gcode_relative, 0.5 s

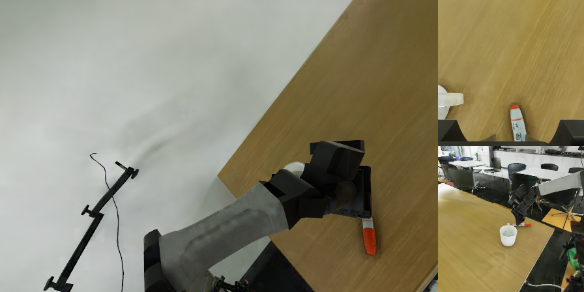R 534 -169 37, 51 16 -85, 13 -99 -10, 38. Camera 372 -399 547, 28 84 -46, 46 -54 -71

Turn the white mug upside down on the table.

G91 G1 X-9.7 Y19.7 Z11.5 A12.9 B-6.6 C-8.5 S37.7
